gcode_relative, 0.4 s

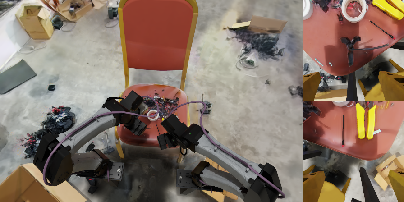R 152 -91 110, 34 14 -93, 39 -92 0, 94. L 202 96 121, 26 -17 -95, -55 -83 0, 83. Camera -159 -8 932, 52 4 -85, 10 -99 2

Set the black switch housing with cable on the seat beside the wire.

T1 G91 G1 X0.0 Y0.0 Z0.0 A0.0 B0.0 C0.0 S94.4
T2 G91 G1 X-1.2 Y0.1 Z8.5 A0.2 B0.5 C0.0 S94.0
